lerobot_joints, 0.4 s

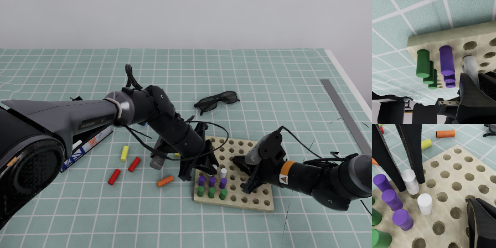R joints 16 109 -28 -37 -46 10, 331 -114 25, 58 60 -55, 71 -70 -1, 0. L joints -35 120 -81 -48 54 -73, 300 -41 52, -19 -60 -77, 95 -32 2, 12. Camera 25 32 554, 63 -2 -78, -2 -100 2
{"right_j1.pos": 15.6, "right_j2.pos": 108.6, "right_j3.pos": -28.0, "right_j4.pos": -36.6, "right_j5.pos": -46.4, "right_j6.pos": 9.9, "right_grip.pos": 0, "left_j1.pos": -35.1, "left_j2.pos": 119.6, "left_j3.pos": -81.1, "left_j4.pos": -48.0, "left_j5.pos": 54.5, "left_j6.pos": -73.3, "left_grip.pos": 12}

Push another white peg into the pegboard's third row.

{"right_j1.pos": 15.8, "right_j2.pos": 108.4, "right_j3.pos": -28.3, "right_j4.pos": -37.4, "right_j5.pos": -44.5, "right_j6.pos": 10.8, "right_grip.pos": 0, "left_j1.pos": -35.4, "left_j2.pos": 120.5, "left_j3.pos": -81.0, "left_j4.pos": -48.0, "left_j5.pos": 54.2, "left_j6.pos": -73.3, "left_grip.pos": 0}
